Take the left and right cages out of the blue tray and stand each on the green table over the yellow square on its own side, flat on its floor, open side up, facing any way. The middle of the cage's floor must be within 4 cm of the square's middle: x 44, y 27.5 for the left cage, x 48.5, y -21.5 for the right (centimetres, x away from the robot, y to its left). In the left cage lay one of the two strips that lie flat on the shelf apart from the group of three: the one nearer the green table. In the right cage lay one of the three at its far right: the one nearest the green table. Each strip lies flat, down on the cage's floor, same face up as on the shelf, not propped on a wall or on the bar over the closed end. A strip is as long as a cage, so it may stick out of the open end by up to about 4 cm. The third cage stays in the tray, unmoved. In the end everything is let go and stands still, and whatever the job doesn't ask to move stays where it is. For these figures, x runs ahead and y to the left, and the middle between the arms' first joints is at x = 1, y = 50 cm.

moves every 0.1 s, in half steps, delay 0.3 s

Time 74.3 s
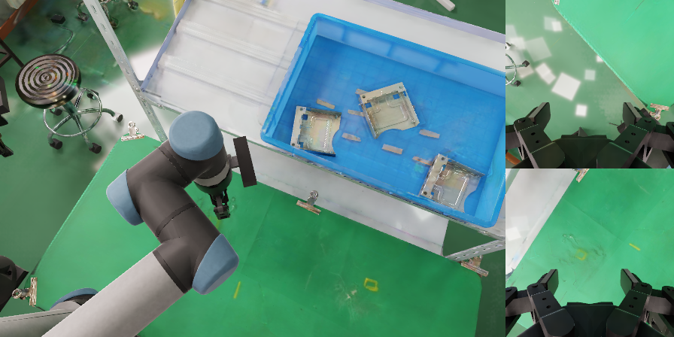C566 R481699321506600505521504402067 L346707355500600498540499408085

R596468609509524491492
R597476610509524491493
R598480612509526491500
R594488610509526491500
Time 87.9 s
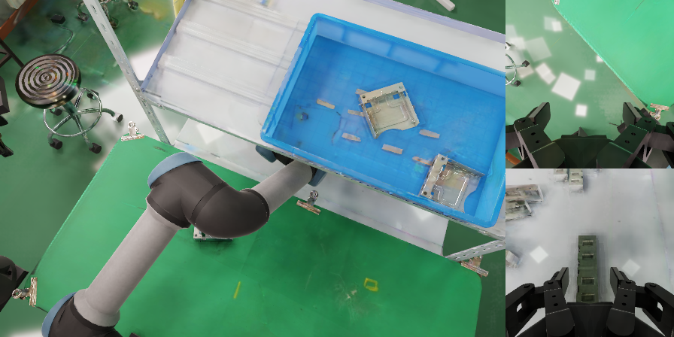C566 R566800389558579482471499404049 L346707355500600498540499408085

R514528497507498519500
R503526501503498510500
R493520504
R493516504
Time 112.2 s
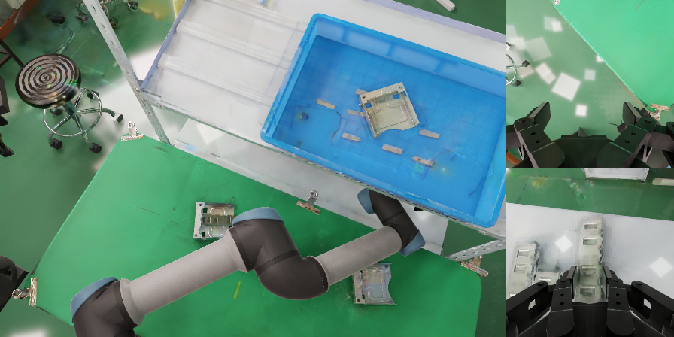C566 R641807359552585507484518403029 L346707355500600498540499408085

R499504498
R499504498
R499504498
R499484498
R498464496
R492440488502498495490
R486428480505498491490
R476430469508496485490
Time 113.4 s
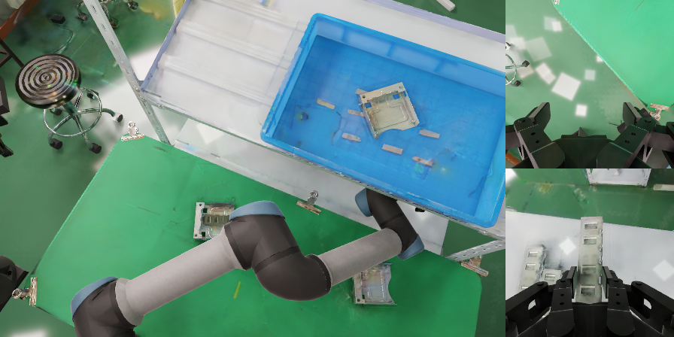C566 R637797355556582510487521403029 L346707355500600498540499408085

R447448433514492478490
R439440425513492480490
R435430423511492486490
R430420416505492493490
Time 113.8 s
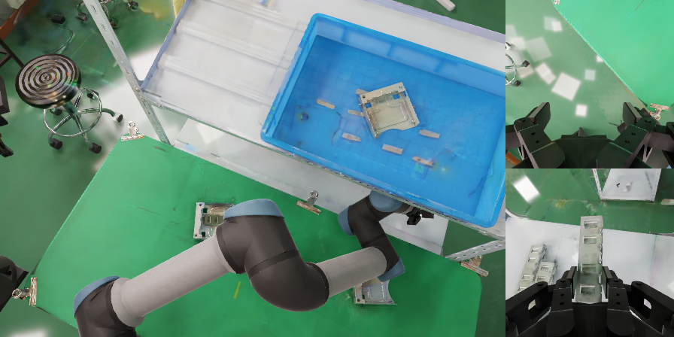C566 R628791344565573519495530405029 L346707355500600498540499408085

R428416413502492499490
R428418408497494504490
R428426408496494506490
R424434404494494510490
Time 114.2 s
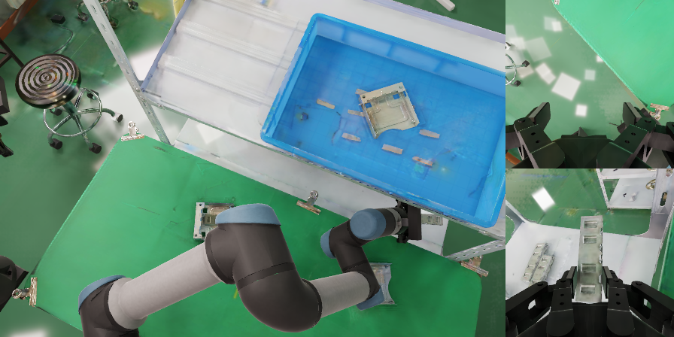C566 R616781330569568527502535406029 L346707355500600498540499408085

R418440398491494513490
R416454394486494516490
R418464393484496517490
R419482395484496517490
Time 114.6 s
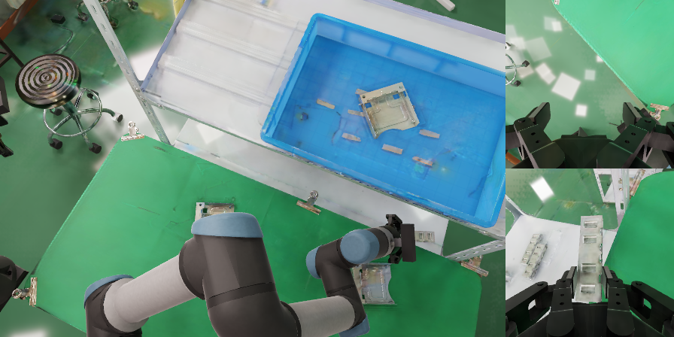C566 R602770313563572527504532405029 L346707355500600498540499408085

R418492398484496517490
R435502418486496512490
R453504441488496508490
R479502470495498503490
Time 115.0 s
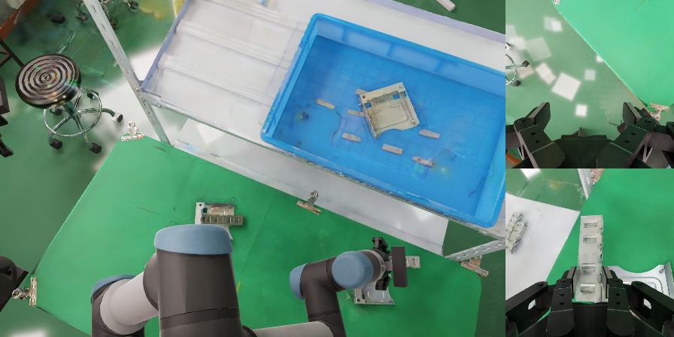C566 R587766294554582521503523403029 L346707355500600498540499408085

R493496486
R501492497
R502492499
R502492499
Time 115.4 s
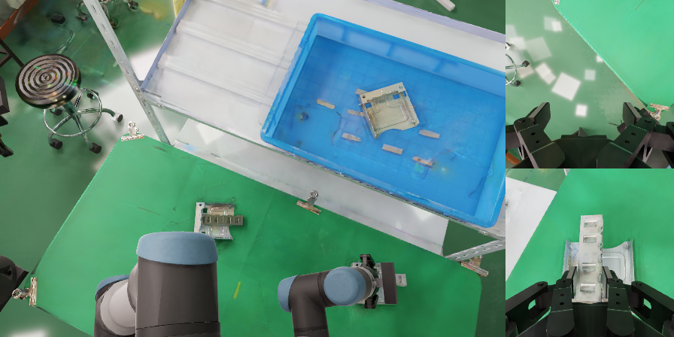C566 R579767284549586517504518402029 L346707355500600498540499408085

R502492499
R502494499
hold
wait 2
R513508500500502500490
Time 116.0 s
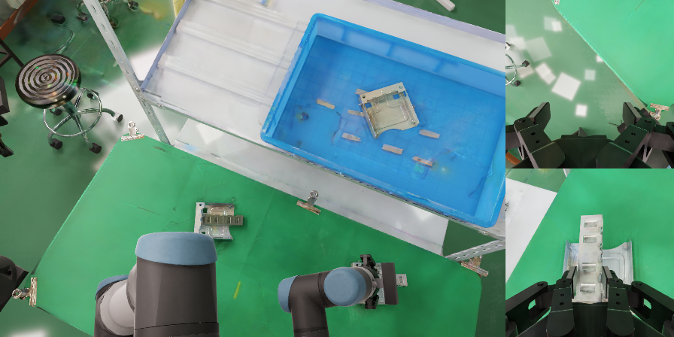C566 R579767284549585517504518402029 L346707355500600498540499408085

R526518498
R522538500
R507552501500502500490
R494550501
R491540500
R490528503
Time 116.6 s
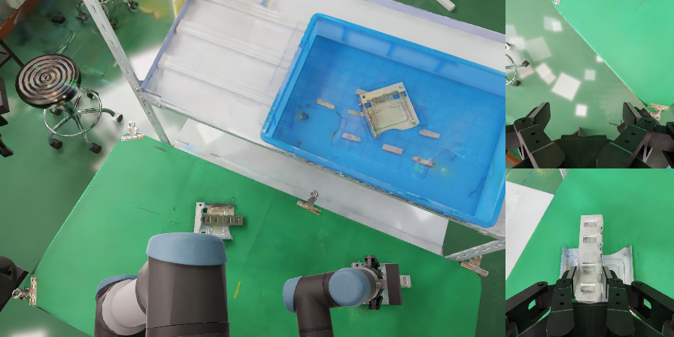C566 R582770284550585517503518402029 L346707355500600498540499408085

R492524502
R495516503
R495512503
R496508502501500502518
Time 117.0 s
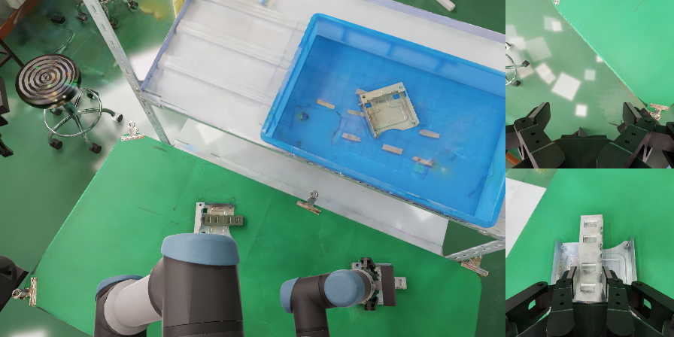C566 R582776284550585517503518402029 L346707355500600498540499408085

R496508502501500502518
R496508502501500502518
R496508502501500502513
R498506501
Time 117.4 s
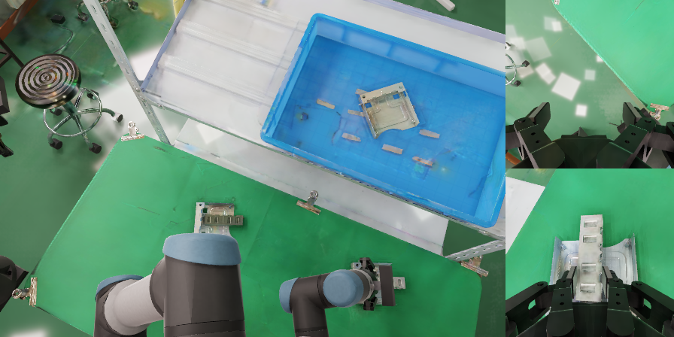C566 R581776284550585517502518402032 L346707355500600498540499408085

hold
hold
hold
hold
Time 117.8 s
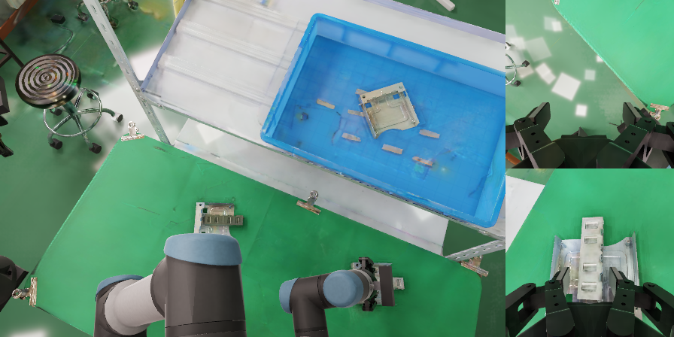C566 R581777284550585517502518402047 L346707355500600498540499408085

R500480500
R500458500
R489426501
R483410502
R460402504
R443408506
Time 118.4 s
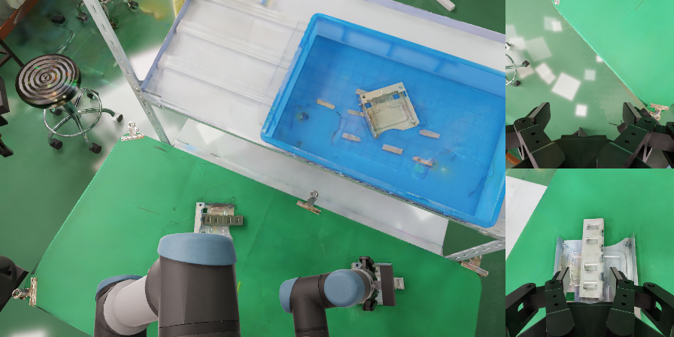C566 R580774284549586517502518402047 L346707355500600498540499408085

R440424505
R453438503
R477466503
R487482502
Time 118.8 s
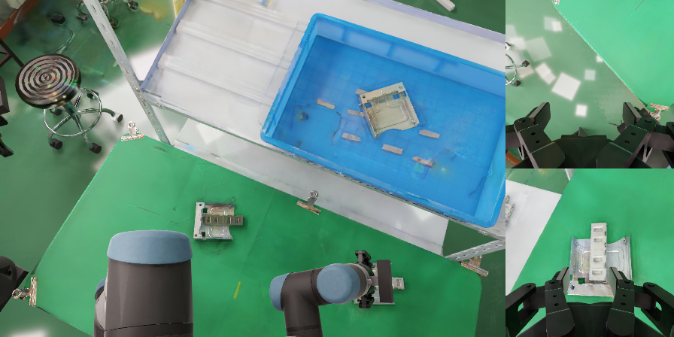C566 R573758285549586517502518402047 L346707355500600498540499408085

R498496501
R500494500
R501496502
R501496502
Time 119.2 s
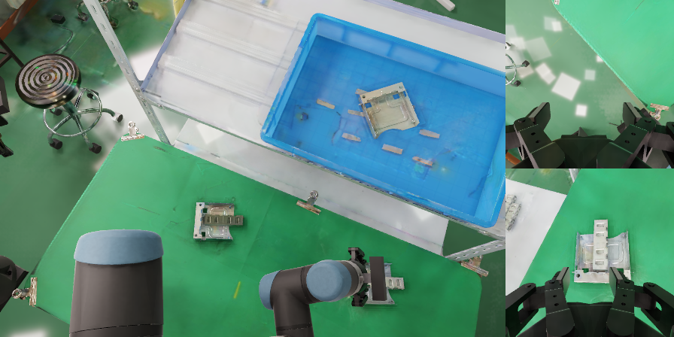C566 R568753285549585517502518402047 L346707355500600498540499408085

R500496500
R502496499
hold
hold
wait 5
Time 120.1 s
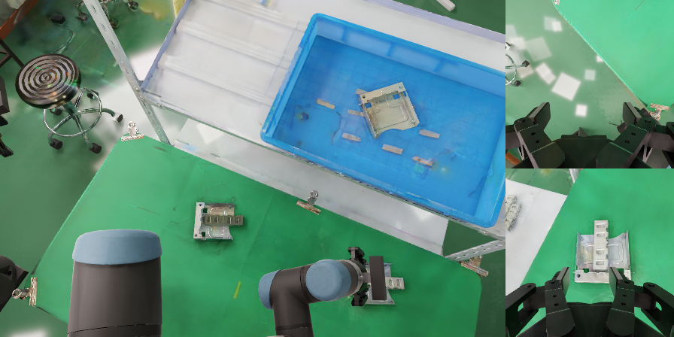C566 R568752285549585517502518402047 L346707355500600498540499408085

hold
hold
hold
hold
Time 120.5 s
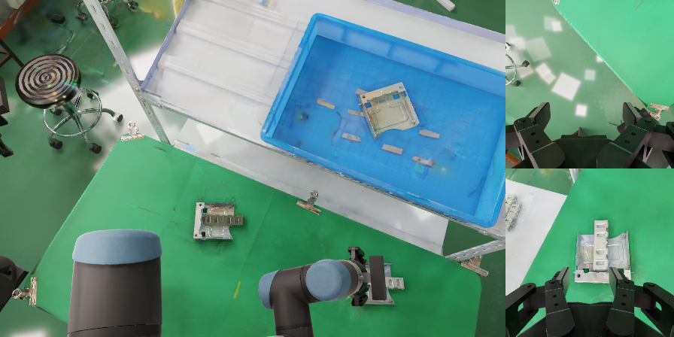C566 R568752285549585517502518402047 L346707355500600498540499408085

hold
hold
hold
hold
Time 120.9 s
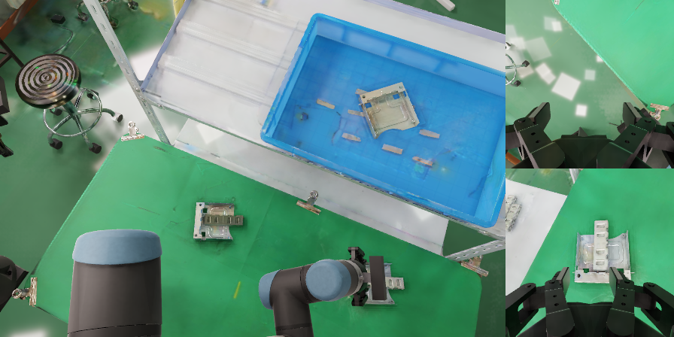C566 R568752285549585517502518402047 L346707355500600498540499408085

done
